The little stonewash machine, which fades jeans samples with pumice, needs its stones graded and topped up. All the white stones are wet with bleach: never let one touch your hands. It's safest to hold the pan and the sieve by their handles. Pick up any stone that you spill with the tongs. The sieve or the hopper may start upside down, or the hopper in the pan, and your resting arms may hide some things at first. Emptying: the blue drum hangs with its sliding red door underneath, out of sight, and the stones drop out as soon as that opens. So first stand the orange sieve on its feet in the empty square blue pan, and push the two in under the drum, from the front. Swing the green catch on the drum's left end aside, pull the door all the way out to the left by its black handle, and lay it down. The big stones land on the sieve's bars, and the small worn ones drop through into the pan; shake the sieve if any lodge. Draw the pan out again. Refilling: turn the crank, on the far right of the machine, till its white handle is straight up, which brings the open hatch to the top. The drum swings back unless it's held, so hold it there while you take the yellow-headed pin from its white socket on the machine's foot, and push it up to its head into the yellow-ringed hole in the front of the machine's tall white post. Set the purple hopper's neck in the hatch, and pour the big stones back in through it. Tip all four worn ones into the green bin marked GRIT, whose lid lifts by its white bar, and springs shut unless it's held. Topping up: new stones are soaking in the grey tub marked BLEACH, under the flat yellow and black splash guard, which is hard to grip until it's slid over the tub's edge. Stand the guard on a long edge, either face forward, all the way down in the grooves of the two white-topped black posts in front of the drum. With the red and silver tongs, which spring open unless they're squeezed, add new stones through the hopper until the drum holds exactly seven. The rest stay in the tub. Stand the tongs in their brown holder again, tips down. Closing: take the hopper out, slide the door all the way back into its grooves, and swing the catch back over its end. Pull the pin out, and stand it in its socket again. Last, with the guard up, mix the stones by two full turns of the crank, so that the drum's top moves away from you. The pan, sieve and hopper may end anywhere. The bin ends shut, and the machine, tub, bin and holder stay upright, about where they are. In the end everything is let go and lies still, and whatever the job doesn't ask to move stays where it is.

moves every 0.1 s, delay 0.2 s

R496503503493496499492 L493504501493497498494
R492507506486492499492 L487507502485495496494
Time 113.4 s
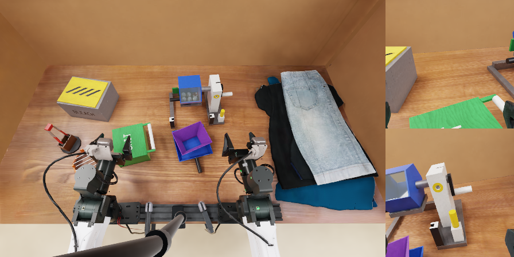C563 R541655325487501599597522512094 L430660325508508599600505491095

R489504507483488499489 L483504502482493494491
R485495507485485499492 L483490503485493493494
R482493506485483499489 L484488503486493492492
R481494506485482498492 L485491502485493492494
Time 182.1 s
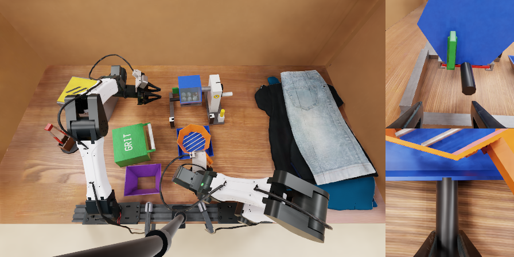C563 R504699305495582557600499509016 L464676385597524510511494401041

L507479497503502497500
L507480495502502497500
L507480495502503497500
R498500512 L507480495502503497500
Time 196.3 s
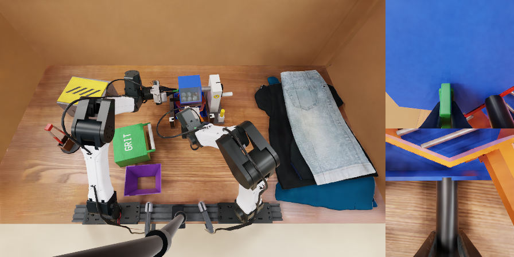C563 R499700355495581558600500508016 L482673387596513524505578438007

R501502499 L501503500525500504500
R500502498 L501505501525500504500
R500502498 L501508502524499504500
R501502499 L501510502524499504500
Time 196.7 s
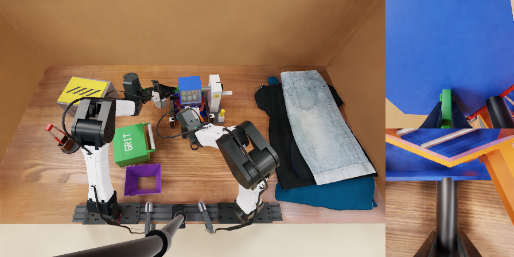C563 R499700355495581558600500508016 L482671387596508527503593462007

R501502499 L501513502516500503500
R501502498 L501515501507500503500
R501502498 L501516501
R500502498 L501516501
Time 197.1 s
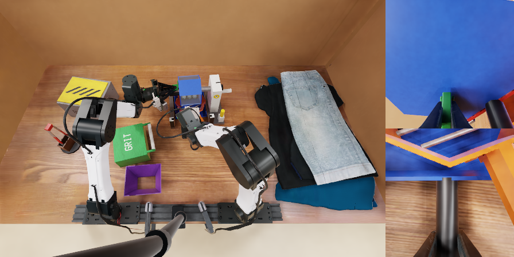C563 R499700355495581558600500508016 L482669387596504528501598483007

R501502498 L501516501
R501502498 L501516501
R501502499 L501515501
R500502499 L501513502
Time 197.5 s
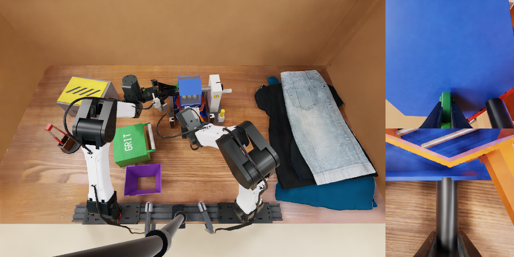C563 R499700355495581558600500508016 L482670387596505528500599484007

R500502498 L501509502
R501502498 L500506503
R501502499 L499504503
R501502499 L499504503
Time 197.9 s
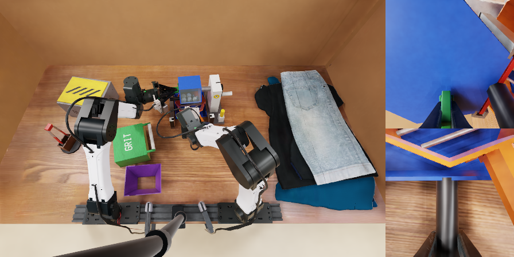C563 R499700355495581558600500508016 L482672386596505527499599483007

R501502499 L499503503
R501502498 L499504503
R501502498 L499504503
R501502498 L499504503
R500502499 L499504503
R500502498 L499504503
R501502499 L499503503
R501502499 L500503503
R500502499 L500503503
R500502498 L499502503
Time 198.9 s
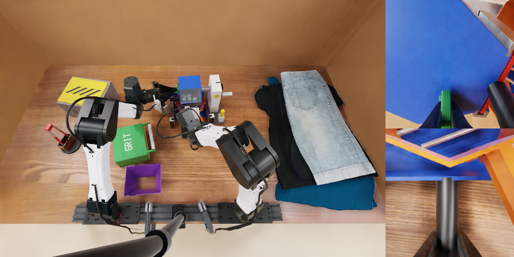C563 R499700355495581558600500508016 L482672386596505527499599483007

R500502498 L499502503
R501502499 L499502503
R501502499 L499502503
R500502498 L499502503
R501502498 L499502503
R501502499 L499502503
R501502499 L499501503
R500502498 L499501503
R500502498 L499501503
R500502499 L499501502500499500519
R501502499 L499501502500499500519
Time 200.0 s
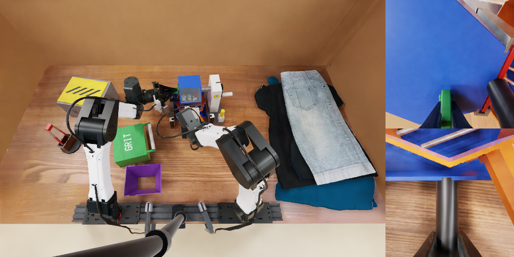C563 R499700355495581558600500508016 L482673387596506528499598483012

R501502499 L500497501500500500509
R500502498 L500493499
R500502498 L500494499
R501502499 L500493499
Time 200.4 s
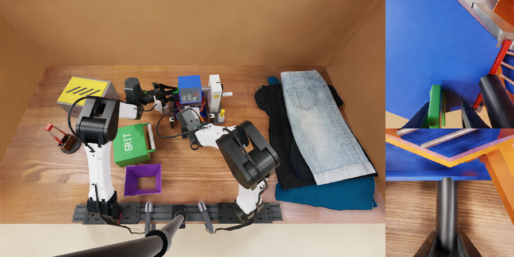C563 R499700355495581558600500508016 L482674387596506529499598482025

R501502499 L487493494499501500500
R501502498 L474493490496500500500
R501502498 L474493489489499500500
R501502499 L476493488484498501500
R501502498 L483489489482498501500
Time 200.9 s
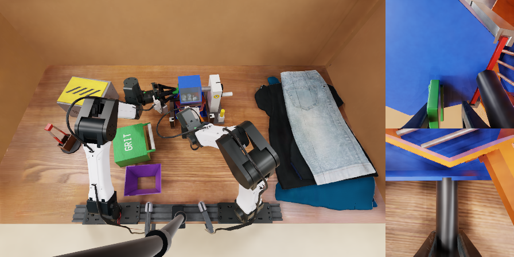C563 R499700355495581558600500508016 L479676387595509530499597474026

R501502498 L485485490483497501500
R501502498 L485482493485497501500
R500502499 L488476494487497500500
R501502499 L490468497489497500500
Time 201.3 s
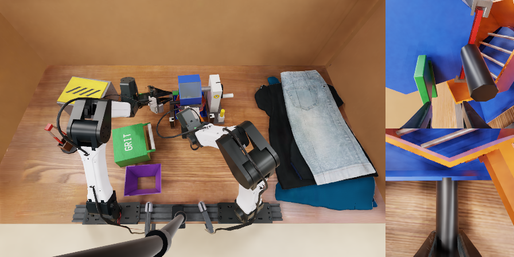C563 R499700355495581558600500508016 L475682384593522528497583445026

R501502498 L491462500489497500500
R500502498 L491459503490497499500
R501502499 L490458504490496499500
R501502499 L490460503489496499500
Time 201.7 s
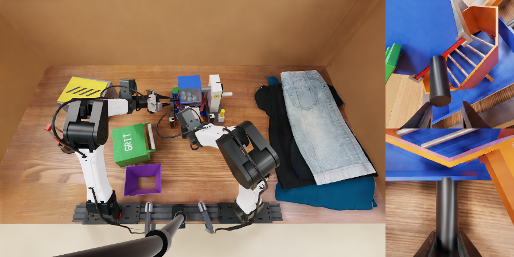C563 R499700355495581558600500508016 L473684381591533525497566425026

R500502499 L491460503489496499500
R501502499 L491460504489496499500
R501502499 L491460505489496499500
R500502499 L490460506489496498505
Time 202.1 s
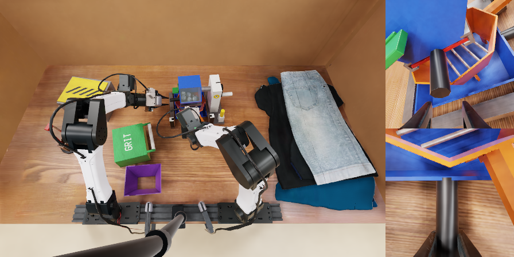C563 R499700355495581558600500508016 L471683379589542519499544410026

R501502499 L490463506488496498505
R501502499 L490467507486495498500
R500502499 L491472508485495498500
R500502499 L494480507484495498500
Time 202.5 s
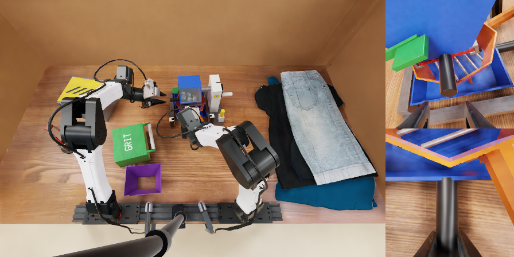C563 R499700355495581558600500508016 L469676380587548514502524403030

R501502499 L497484507484495498500
R501502499 L503490505490496498500
R500502499 L507494504496497497500
R501502498 L509495501499498496500
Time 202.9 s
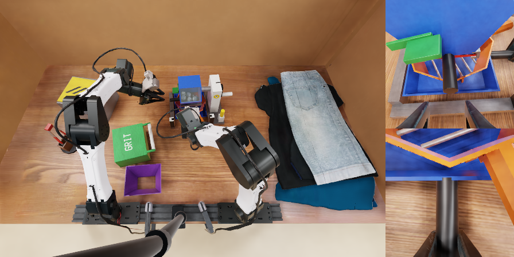C563 R499700355495581558600500508016 L468676381584553508507504400030

R500502499 L512496498499500496500
R500502499 L512499493497501496500
R501502499 L511499494498501496500
R501502499 L510500494498500496500
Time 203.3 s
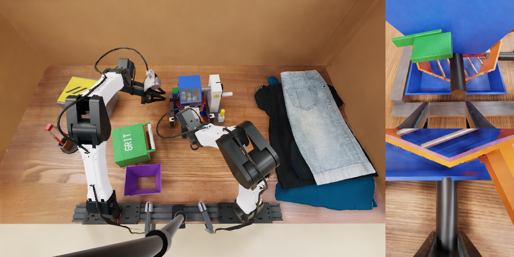C563 R499700355495581558600500508016 L470677382584554509509503400030

R500502498 L509500494498500496500
R501502499 L510500493497501496500
R501502499 L508496494498501496500
R501502499 L506495495499501496500
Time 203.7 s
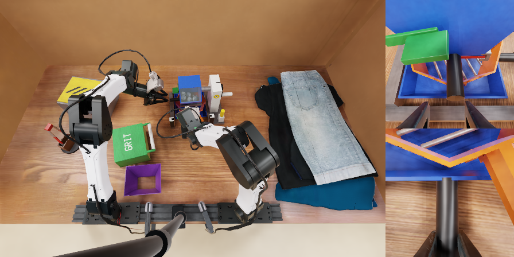C563 R499700355495581558600500508016 L472680381584554508509501400030

R500502499 L504493496500501496500
R501502499 L504492496500501496500
R501502499 L504492496500501495500
R500502498 L504492496500501495500
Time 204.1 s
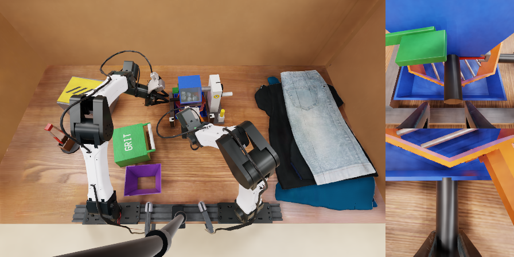C563 R499700355495581558600500508016 L472680381584554508509500400030

R500502499 L504492495500501495500
R501502499 L504492495500501496500
R501502498 L504492495500501496500
R500502498 L504491496501502495500
R500502498 L504491496501502495500
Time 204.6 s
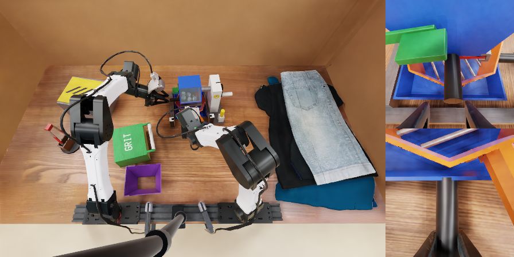C563 R499700355495581558600500508016 L472680381584554508510500400030

R501502499 L504491496501502495500
R501502499 L504490496501502495500
R500502499 L504490496501502495500
R501502499 L503490496501501496500
R501502498 L503491496501501496500
R500502499 L503491496501501496500
R500502499 L503489497501501496500
